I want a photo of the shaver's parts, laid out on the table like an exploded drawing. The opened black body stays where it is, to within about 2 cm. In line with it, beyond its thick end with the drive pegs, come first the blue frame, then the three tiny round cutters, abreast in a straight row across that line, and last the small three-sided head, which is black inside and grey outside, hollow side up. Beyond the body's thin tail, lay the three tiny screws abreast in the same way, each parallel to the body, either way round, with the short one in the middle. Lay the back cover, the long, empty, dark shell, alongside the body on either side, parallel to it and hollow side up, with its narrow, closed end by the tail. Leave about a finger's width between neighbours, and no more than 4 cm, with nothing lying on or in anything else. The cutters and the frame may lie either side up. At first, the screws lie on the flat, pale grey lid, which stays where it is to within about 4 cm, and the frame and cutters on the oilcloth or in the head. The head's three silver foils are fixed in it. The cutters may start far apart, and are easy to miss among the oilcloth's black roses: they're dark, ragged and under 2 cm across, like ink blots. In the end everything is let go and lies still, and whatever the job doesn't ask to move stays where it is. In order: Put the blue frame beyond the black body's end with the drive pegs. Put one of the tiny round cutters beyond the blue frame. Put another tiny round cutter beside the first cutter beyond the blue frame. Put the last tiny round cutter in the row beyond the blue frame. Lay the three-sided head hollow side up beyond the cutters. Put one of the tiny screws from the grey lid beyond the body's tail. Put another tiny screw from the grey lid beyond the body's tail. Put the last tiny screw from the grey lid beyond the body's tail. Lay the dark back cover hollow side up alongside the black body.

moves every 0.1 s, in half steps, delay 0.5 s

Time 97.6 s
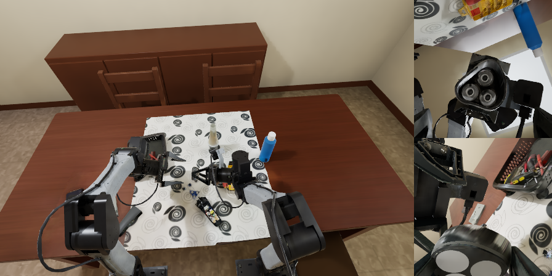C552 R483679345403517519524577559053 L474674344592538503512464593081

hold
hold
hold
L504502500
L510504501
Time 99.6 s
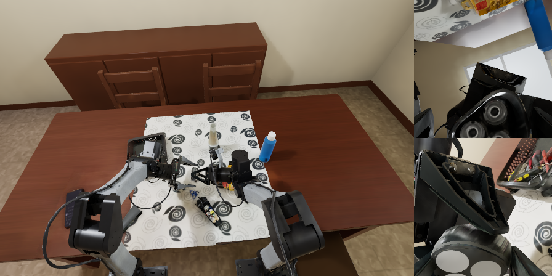C552 R482679345403516516522578558053 L486680343594535499513468594076

L498500502500500502489
L498500500500500500491
L498500502500500500494
L498500500500500500494
L500500500500500500504
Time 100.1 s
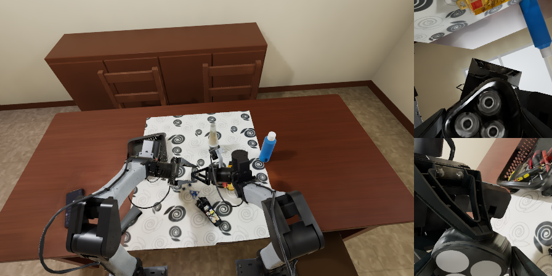C552 R482679345403516516522578558053 L485678343593536502512465593055

hold
hold
hold
R500500500500502500527
R500500500500502500527
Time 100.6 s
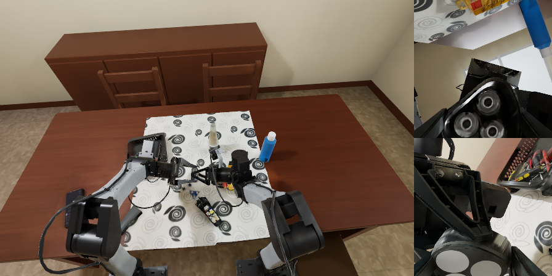C552 R482679345403516516522579558053 L485678343593536502512465593054

R500500500500500500514
hold
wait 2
R506498496
R512498497
R527496494 L496498502
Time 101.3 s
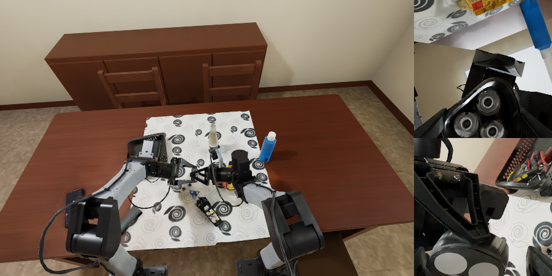C552 R482679345403516517523579557078 L485678343593536502512466593054

R537492489 L494496502
R553482488506500500500 L488496501502500504500
R557474484512500501500 L482494505502500506500
R572462481514508495500 L472502520508498525500
R584460480515518487500 L463512535515496541500
R598440483524532474519 L460538547521498568500
R607428492533542462519 L458564557521498590500
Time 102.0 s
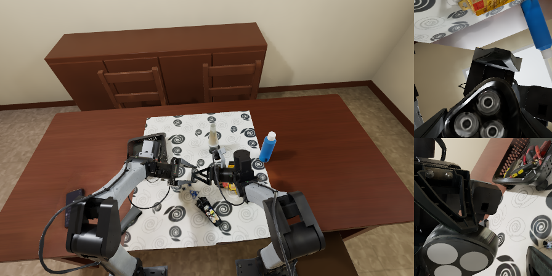C552 R486680345403518517524581553078 L485679342593536501512467594054

R612418506536546447510 L457584563524502608500
R615418513535548436500 L459594561523504618500
R617424515528546428500 L453598563527506624500
R621430515522546421500 L443598564530508629500
R625432515512540417500 L437604565534510629500
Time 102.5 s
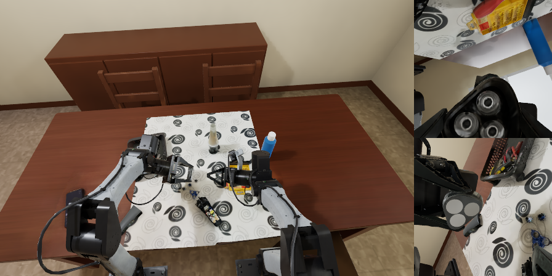C552 R502675341408528529538581544092 L480679344583556503519468593054

R629434512504538414500 L433606565536512631500
R631438512495532413500 L433600565537514619500
R634448508486528415500 L437588561536514609500
R620458507484522425500 L442566546530510582500
R606462502485516435500 L448556526519506564500
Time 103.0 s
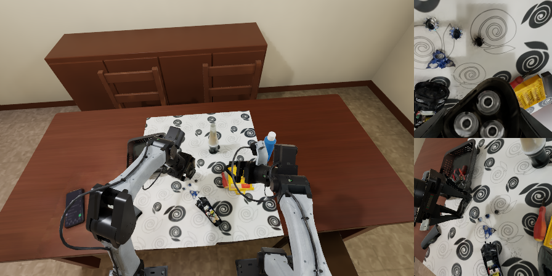C552 R523659340437556554577556532097 L478696353529595510547477585054

R576476498488510453500 L457540513511502543500
R554484496492506467500 L467532506506502531500
R535494495498504480500 L478524500502502520500
R522496496499502488500 L482522497499502516500
R516498495499502492500 L486524497497502514500
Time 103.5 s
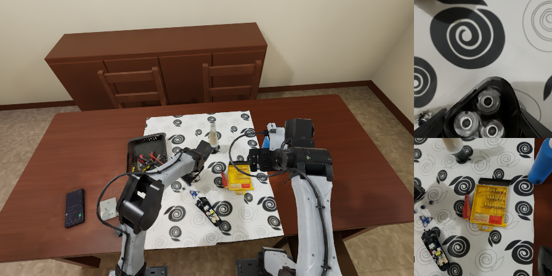C552 R543646340480581555598515513097 L472715362473592529564494576054

R512498495 L488524497497500514500
R510500495 L488526497497500514500
R510500497 L488526497499500514500
R508500497 L488522497499500512500
R504500498 L490522497499500512500
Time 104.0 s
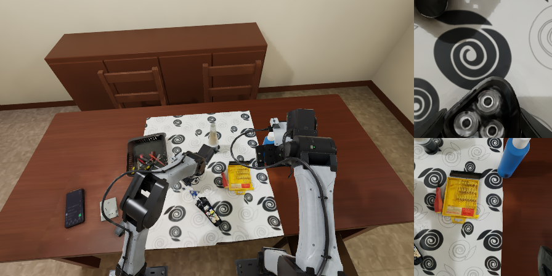C552 R550644340495585552599500510097 L468718364465587533565498576054

L488522497499500512500
L488522497499500512500
L488522495499500512500
L488522495497500512500
L490518495497500510500
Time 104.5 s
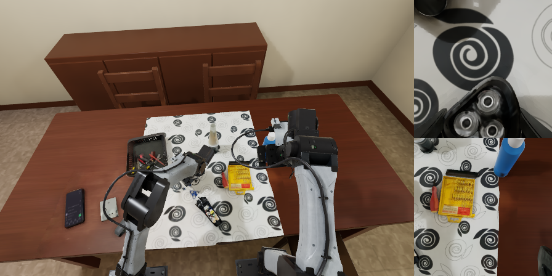C552 R551644340497586551600498510097 L468719364464587533565498576054

L492508497500500506500
L496500500
hold
hold
hold
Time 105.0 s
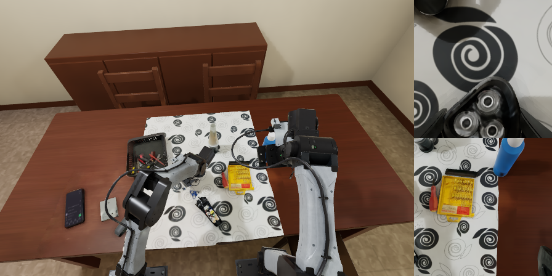C552 R551644340497586551599498510097 L468721364461586532565501576054

L502500500500500500514
L502500500500500500514
L502500500500500500508
hold
hold
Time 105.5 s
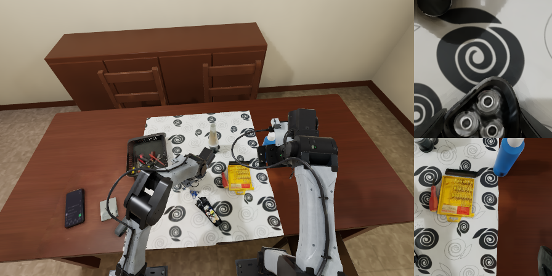C552 R551644340497586551599498510097 L467722363459585532565503576054

hold
L504474506502500498500
L505448512506500496500
L501428512509502493500
L497412510511506491500
L468422496505520488500
L441444482499534486500
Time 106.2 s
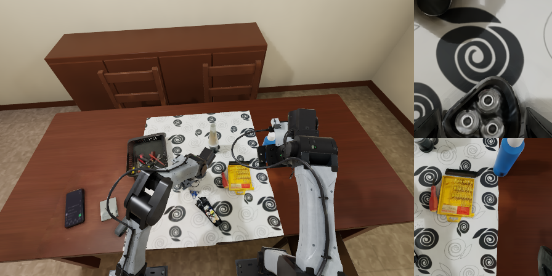C552 R551644340497586551599498510097 L467722363459585532565503576067

L393476460483556487500
L362496447471574490500
L350502437463592489495
L358502435463604487495
L368498438465614487490
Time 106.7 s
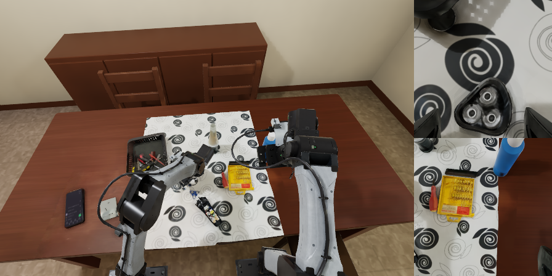C552 R551644340497586551599498510097 L464712362465586538571498571067

L376494441467618485490
L378488443471622488490
L375480456477622488490
L370478474484620493490
L366486472486618499490
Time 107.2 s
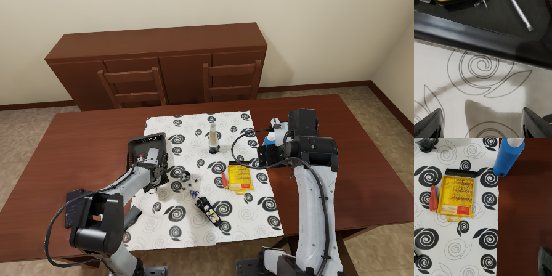C552 R551644340497586551599498510097 L432714351482594527591505542061

L384490475490604501490
L399492478494590504490
L431492489498566504490
L454490495500546504490
L478488502504528500490
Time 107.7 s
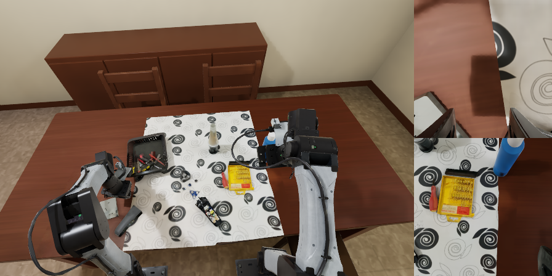C552 R551644340497586551599498510097 L401714336499600504598502481041

L486488505504514498491
L490490505506506498494
L492490505506502498500
L492490503
L494490504
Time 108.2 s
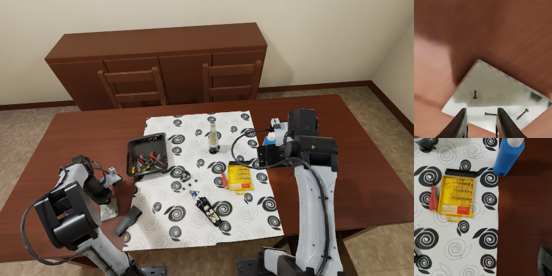C552 R551644340497586551599498510097 L385715332498600497580500440022

L496490506506498498500
L497492508
L502492506
L502492506
L502494504
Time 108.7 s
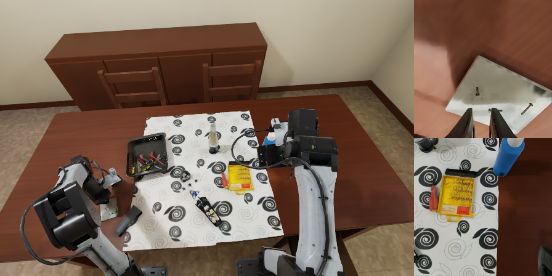C552 R551644340497586551599498510097 L384715331497600497577500437015

L500494504
L500496500
L500496500
L500496500
L500496500
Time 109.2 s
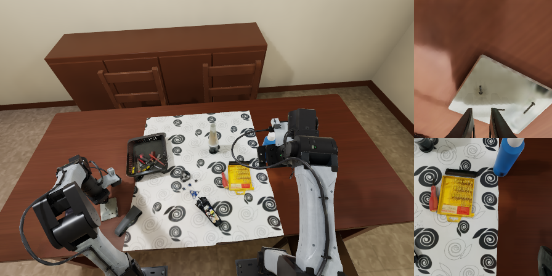C552 R551644340497586551599498510097 L384714332498600498578500437015

L500496500
hold
hold
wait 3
L502506498498502500500
L506512496
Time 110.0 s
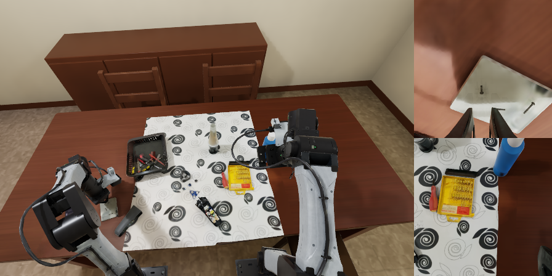C552 R551644340497586551599498510097 L384713332498600499578501437015

L508526499498504500500
L510540501498506498500
L510548499496506498500
L510554499492506495500
L512550495490506493500
L513548489488506493500
L513538489492506495500
L513536489492504495500
L515534487490504493500
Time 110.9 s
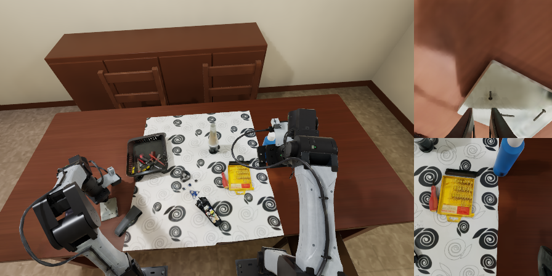C552 R551644340497586551599498510097 L382715334496600503578505437015

L515532489490504493500
L515532489490504495500
L515532489490504495500
L513526489492504495500
L508516495496504498500
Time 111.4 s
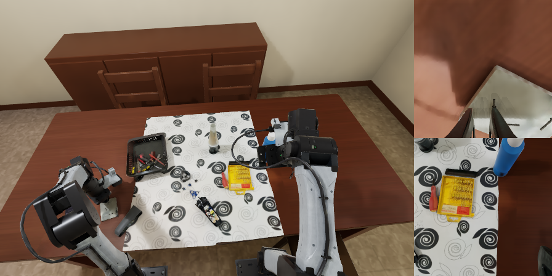C552 R551644340497586551599498510097 L382718334496600502577504437015

L504506500
L502504500
L502502500
hold
hold
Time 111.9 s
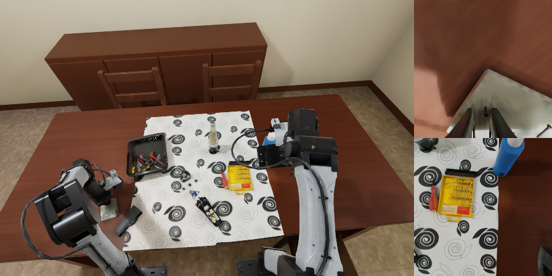C552 R551644340497586551599498510097 L383721333498600499577501436015

hold
hold
L500502500
L500504500
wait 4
L500504500
L500506500
L500504500
L500504498
L500504500
L500504500
L500504500
L500504500
L500504500
L500504498
L500504500498500500495
L500504498498500500495
L502506498498500500494
L502504498498500498495
L504504496498500498495
L504506496
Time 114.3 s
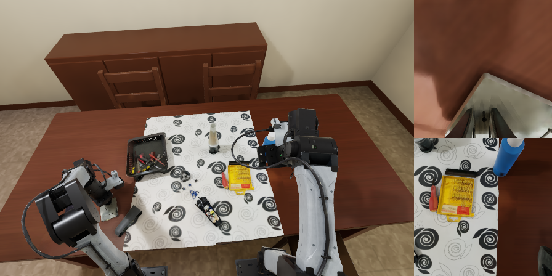C552 R551644340497586551599498510097 L383722333498600499576501435013

L504506494
L504506494
L504504496
L500488500502500500500
L498472504508500505500
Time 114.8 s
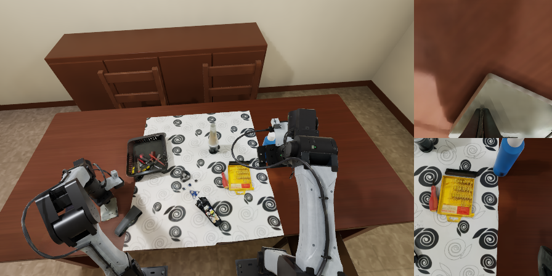C552 R551644340497586551599498510097 L383721333498600500576502435002

L495466508510500505500
L495458508512500507500
L495458510512500507500
L495458510512500507500
L493460512512500507500
L493460512512500507500
L493460512512500507500
L491460511512498507500
L493468510510498505500
L496482506
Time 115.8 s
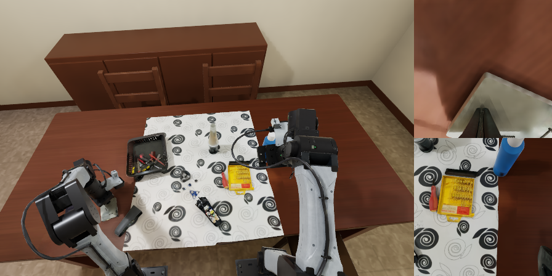C552 R551644340497586551599498510097 L383721333498600500576502435002

L498492504
L498496504
L496496504
L496496504
L496496504
L498496504
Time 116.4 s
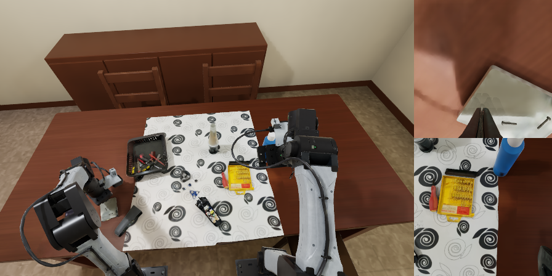C552 R551644340497586551600498510097 L383717334495600504576507435002

L496496504
L496496504
L498496504
L500496504
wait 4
L498492502
L498484502
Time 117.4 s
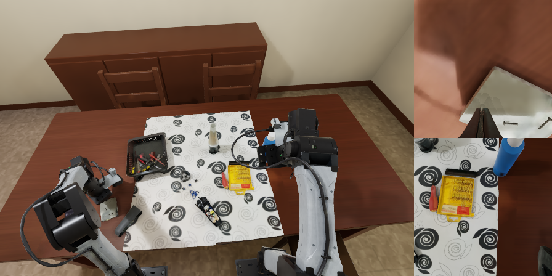C552 R551644340497586551600498510097 L383716335495600505576507436002

L506478500
L514476497500496500500
L545482487500486500500
L574492481500480500500
L615504463496468498500
L636516450492456497500
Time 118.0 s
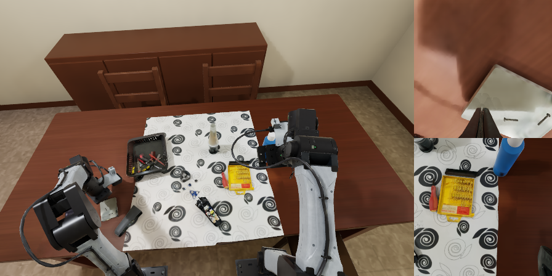C552 R551644340497586551600498510097 L383714335495600505576507436002

L648518447492446497500
L649518445492440499500
L645518441492436499500
L643518439492432499500
L641518436492430499500
